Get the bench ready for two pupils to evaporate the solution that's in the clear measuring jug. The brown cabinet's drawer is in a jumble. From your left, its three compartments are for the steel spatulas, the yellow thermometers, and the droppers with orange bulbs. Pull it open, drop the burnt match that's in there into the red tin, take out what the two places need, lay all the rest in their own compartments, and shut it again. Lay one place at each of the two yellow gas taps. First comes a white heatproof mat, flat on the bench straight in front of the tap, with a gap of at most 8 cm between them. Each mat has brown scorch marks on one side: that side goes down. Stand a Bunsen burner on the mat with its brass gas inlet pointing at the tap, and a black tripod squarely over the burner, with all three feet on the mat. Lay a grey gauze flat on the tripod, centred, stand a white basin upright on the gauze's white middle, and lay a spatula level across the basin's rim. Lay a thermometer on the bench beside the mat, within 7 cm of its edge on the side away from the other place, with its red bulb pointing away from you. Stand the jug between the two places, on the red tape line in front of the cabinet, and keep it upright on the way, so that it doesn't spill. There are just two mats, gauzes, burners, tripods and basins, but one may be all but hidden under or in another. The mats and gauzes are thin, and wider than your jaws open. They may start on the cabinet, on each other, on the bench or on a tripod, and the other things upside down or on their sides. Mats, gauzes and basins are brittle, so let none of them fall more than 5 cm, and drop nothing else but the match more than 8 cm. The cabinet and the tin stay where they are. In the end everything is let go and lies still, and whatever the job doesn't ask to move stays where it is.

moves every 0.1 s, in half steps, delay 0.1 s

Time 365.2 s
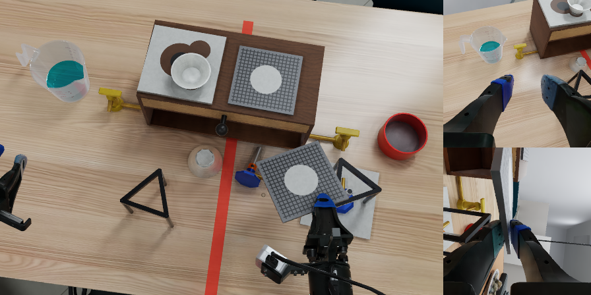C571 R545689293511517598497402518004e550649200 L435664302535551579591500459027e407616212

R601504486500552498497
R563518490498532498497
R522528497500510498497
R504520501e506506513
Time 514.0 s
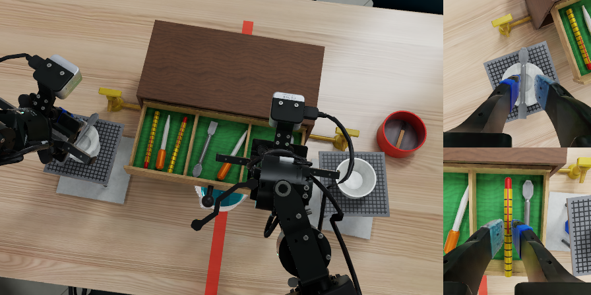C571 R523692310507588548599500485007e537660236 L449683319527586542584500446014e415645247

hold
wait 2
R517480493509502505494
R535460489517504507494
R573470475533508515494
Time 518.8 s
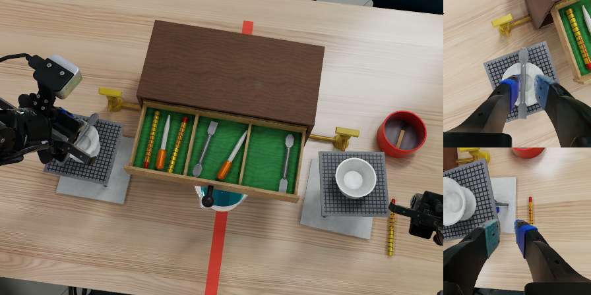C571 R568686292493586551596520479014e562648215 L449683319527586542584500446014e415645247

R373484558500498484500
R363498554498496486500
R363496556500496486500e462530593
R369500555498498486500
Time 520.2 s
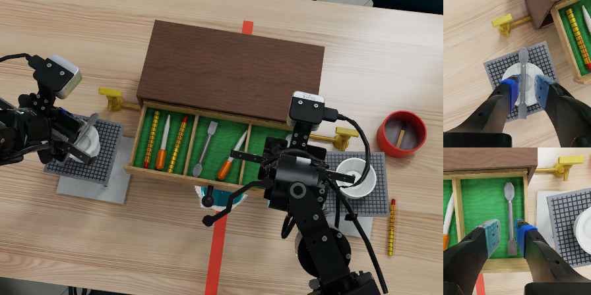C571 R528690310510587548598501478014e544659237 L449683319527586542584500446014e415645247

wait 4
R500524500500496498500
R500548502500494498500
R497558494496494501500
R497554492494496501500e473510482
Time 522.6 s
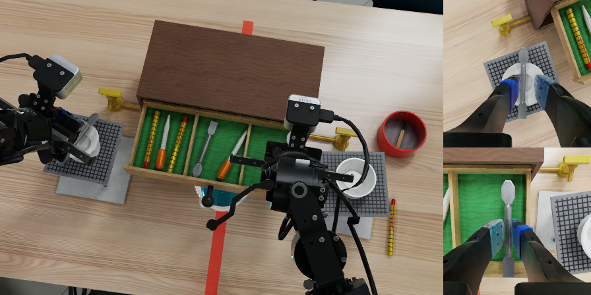C571 R528692310509588547598499482007e540660235 L449683319527586542584500446014e415645247

R499492506
R499494506
R501492506
R501494504
R501496504
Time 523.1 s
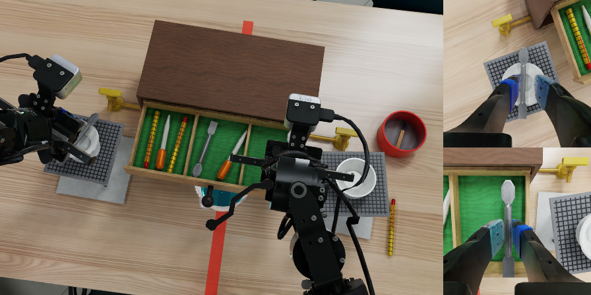C571 R528692310509587548598500482007e542660234 L449683319527586542584500446014e415645247

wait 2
R539492488500484500494
R579486476500468500494
R624482465501462496494
R631478459502456498494
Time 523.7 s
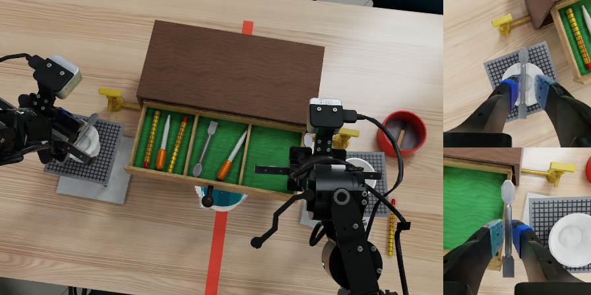C571 R540690306497587549600502504007e550657230 L449683319527586542584500446014e415645247

R591494474501474496494
R543512491501494496494
R501528496
R499530496
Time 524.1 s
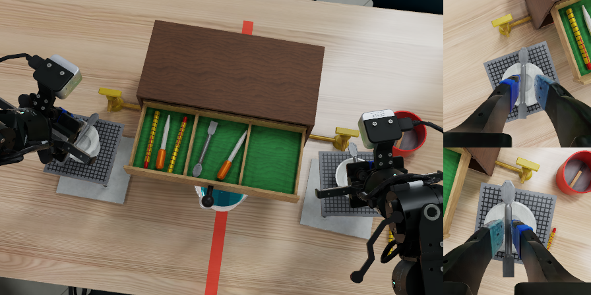C571 R553689303493586550599500515007e559652224 L449683319527586542584500446014e415645247

R495524497
R495520495
R497512496498498500514
R497508496498498500507
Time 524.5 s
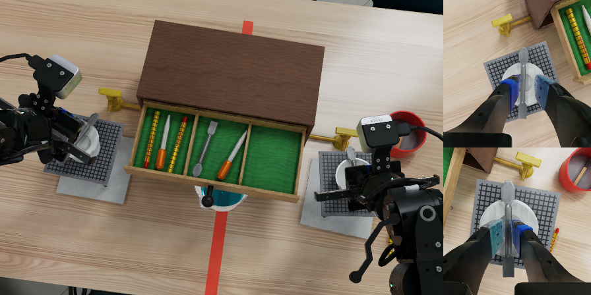C571 R552693303493586550599500515009e559653223 L449683319527586542584500446014e415645247

R498504498
R498504498
R498504498
R498504498
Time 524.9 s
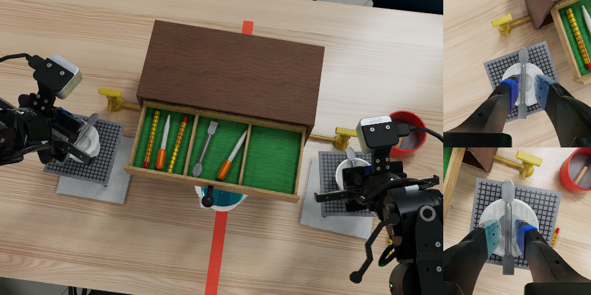C571 R552693303493587550599500515014e559653223 L449683319527586542584500446014e415645247

R498504498
R498476500
R498450500
R501438504
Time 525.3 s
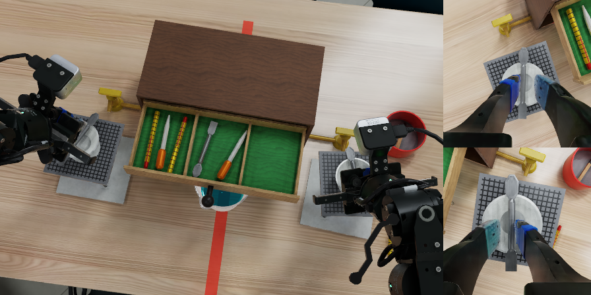C571 R551690301491588547599501517014e560652224 L449683319527586542584500446014e415645247

R507440507e528480510
R505466503e523484505
R506488501
hold
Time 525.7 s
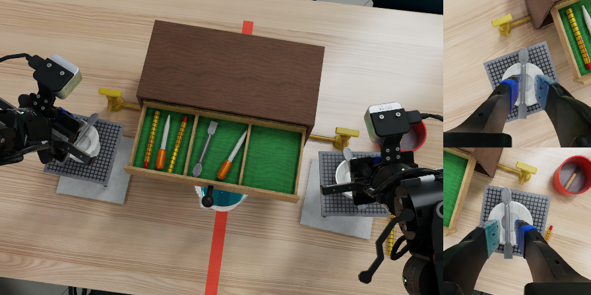C571 R552682303493586550599499516014e563649222 L449683319527586542584500446014e415646247

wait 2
R518478473519502503500 L534500497
R536454446537504506500 L566502492498498500500
R561436422549508505500 L607500487500500498500
R567424411557508505500 L622500489502498498500
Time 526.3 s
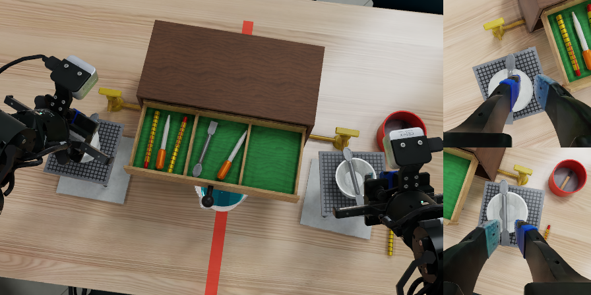C571 R558675294490572569599501514014e560645207 L459684318524587543586501449014e420649251

R560438420547508505500 L632498488
R550452434535508503500 L628498488500500498500e564522547
R527472467520506501500 L626498489500498498500e568516550
R514494488504504499500e502478486 L624500489500498500500
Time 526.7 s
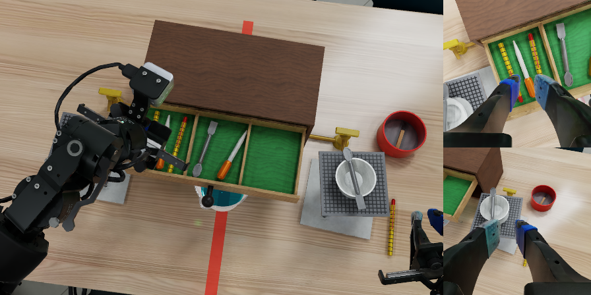C571 R567664281491551586600501510014e551637188 L485683316524586544587500451014e434655258

Re517478493 L623504485498498500500
L621504487498498498500
L577524490
L536544495
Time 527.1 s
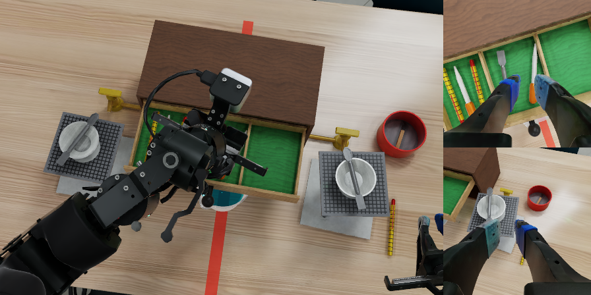C571 R567664281491551586599500511014e551635186 L508684314526586544587498451014e449657263

Re510486496 L504536499
Re510486496 L501518496
L506502497
L504502497
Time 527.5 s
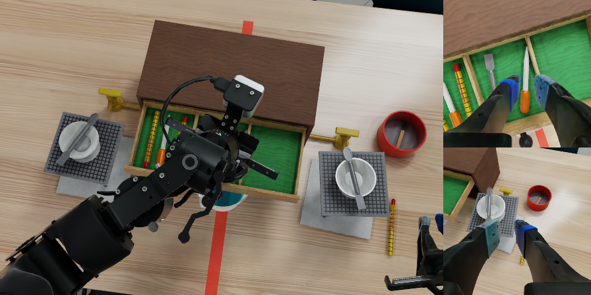C571 R567664281491551586599500511014e552634186 L508688314524587544588500453014e451657263

hold
hold
L501526494
L498550490500502502500
L496560486
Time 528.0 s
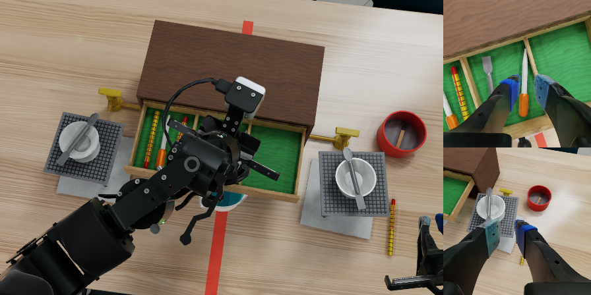C571 R567664281491551586599500511014e552633186 L508692314524586545588500453014e451658261

L496552488
L499536492
L500526490
L503512493
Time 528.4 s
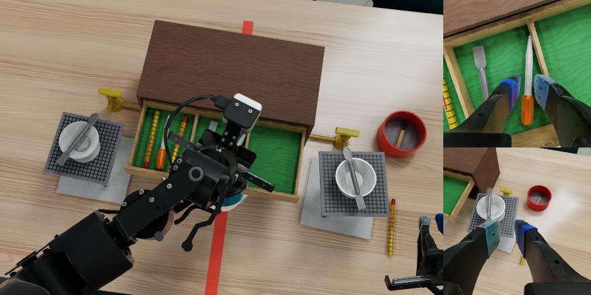C571 R567664281491551586599500511014e552633186 L507700313523586546588502453014e451659258

L503506493
L505502495500502498486
L505502495500502498486
L503502495498502500495
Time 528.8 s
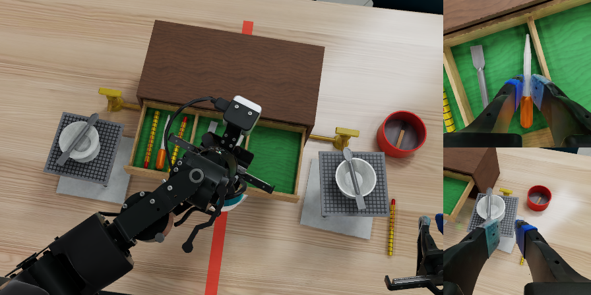C571 R567664281491551586599500511014e552633186 L507701313523586546588502453006e451659258

L501502496498502500495
L502502498500500500495
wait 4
L500480498
L500458498
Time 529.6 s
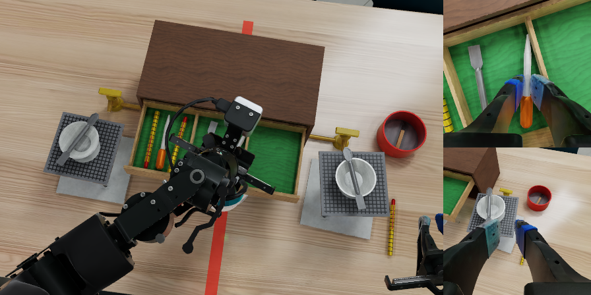C571 R567664281491551586599500511014e552633186 L507700312523587544588501452006e451659258

L501442504
L504438510
L504460510
L500482510
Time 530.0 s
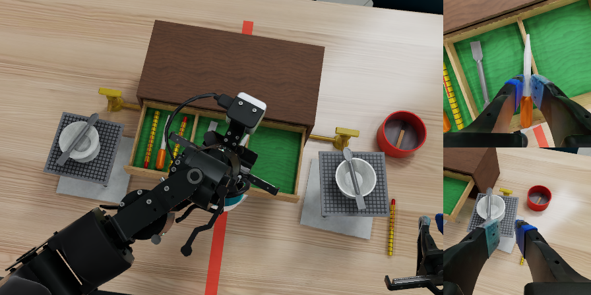C571 R567664281491551586599500511014e552633186 L508692310524587543587500451006e451659260

L497492509
L497492509
L495492509
L495492509
L497492509
L499494506
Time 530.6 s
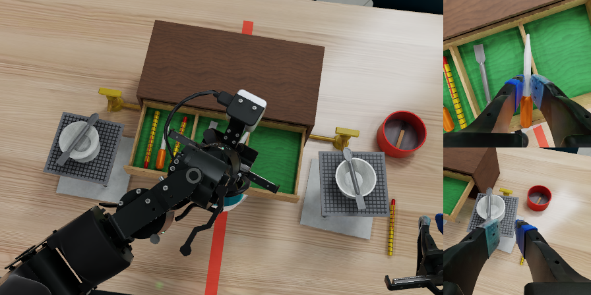C571 R567664281491551586599500511014e552633186 L508692311524587544587500451006e451659260

L499496504
L500500500
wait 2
L530478497491498483495
L560456493483496468495
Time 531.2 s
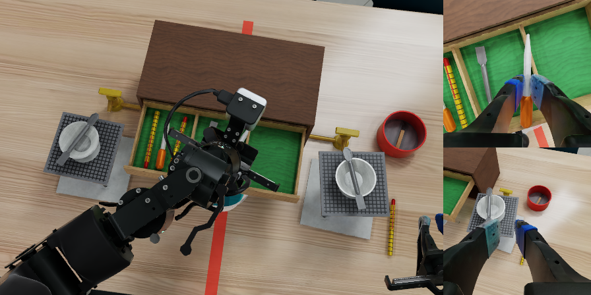C571 R567664281491551586599500511014e552633186 L509691311526587542588497452006e453659260

L586488493479494457495
L594536490477494453495
L550574486480496477495
L512578488489498494495
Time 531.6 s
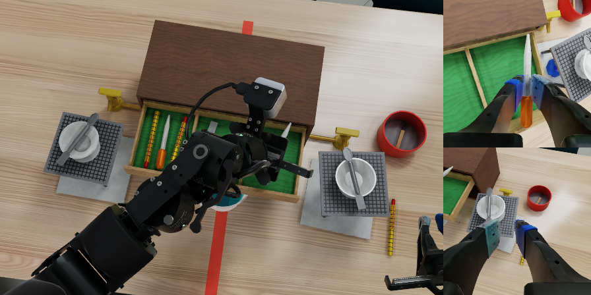C571 R567664281491551586599500511014e552633186 L525692310548581534584468457006e458659259

L501552494e489500506
L501534492e486496514
L498518498499500504514
L500506500498500502508
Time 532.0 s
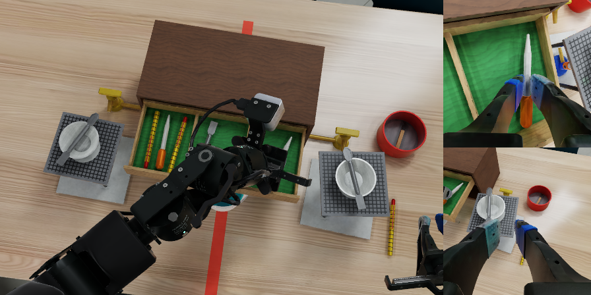C571 R567664281491551586599500511014e552633186 L526699310549581532584466458009e458659258

L500504498
L499506496
L501506496
L501504496
